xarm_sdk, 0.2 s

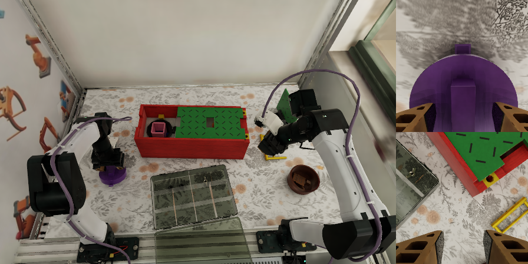R 265 -225 236, 30 38 -88, 77 -64 -1, 35. L 278 322 57, -14 3 -99, 7 -100 -4, 50. Camera -102 16 879, 54 -3 -84, -5 -100 1
right.set_servo_cartesian([265.3, -225.3, 236.2, -179.3, -28.8, 50.0])
right.set_gripper_position(320)
left.set_servo_cartesian([277.8, 322.0, 57.2, -177.6, 7.7, 4.2])
left.set_gripper_position(461)

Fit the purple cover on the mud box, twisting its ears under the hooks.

right.set_servo_cartesian([265.4, -225.3, 236.3, -179.5, -28.8, 50.1])
right.set_gripper_position(333)
left.set_servo_cartesian([277.8, 322.0, 57.1, -177.6, 7.7, 4.2])
left.set_gripper_position(73)
